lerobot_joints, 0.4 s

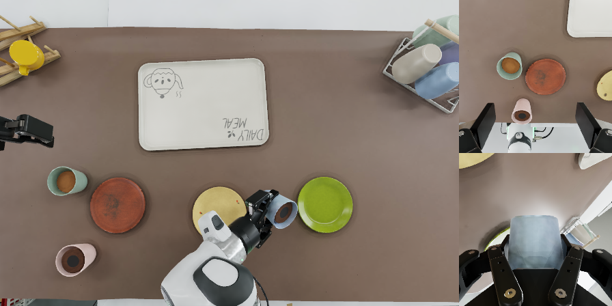R joints 38 14 19 -123 -56 99 7, 408 -123 95, 50 -66 -56, 80 11 59, 68. L joints -6 0 -2 -94 -3 87 -7, 525 361 327, -12 -4 -99, 4 -100 3, 88. Camera 443 -1 862, 12 -1 -99, 0 -100 1
{"right_j1.pos": 38.2, "right_j2.pos": 13.9, "right_j3.pos": 19.4, "right_j4.pos": -123.1, "right_j5.pos": -55.8, "right_j6.pos": 98.6, "right_j7.pos": 6.7, "right_grip.pos": 78, "left_j1.pos": -6.2, "left_j2.pos": -0.4, "left_j3.pos": -2.4, "left_j4.pos": -93.8, "left_j5.pos": -2.5, "left_j6.pos": 87.4, "left_j7.pos": -7.2, "left_grip.pos": 100}

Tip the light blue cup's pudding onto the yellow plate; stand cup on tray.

{"right_j1.pos": 43.6, "right_j2.pos": 20.9, "right_j3.pos": 20.1, "right_j4.pos": -117.0, "right_j5.pos": -66.7, "right_j6.pos": 97.7, "right_j7.pos": 14.5, "right_grip.pos": 32, "left_j1.pos": -6.2, "left_j2.pos": -0.4, "left_j3.pos": -2.4, "left_j4.pos": -93.8, "left_j5.pos": -2.5, "left_j6.pos": 87.4, "left_j7.pos": -7.2, "left_grip.pos": 100}
